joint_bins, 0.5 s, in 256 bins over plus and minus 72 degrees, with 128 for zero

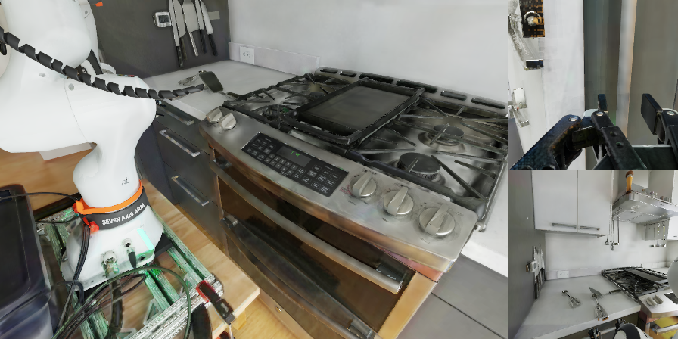R joints 75 38 -4 -109 -86 123 50, 370 562 -65, 88 -2 -48, -48 0 -88, 38. Camera -56 -513 371, 55 60 -59, 73 -69 -2

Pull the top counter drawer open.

128 129 127 129 127 129 129 88
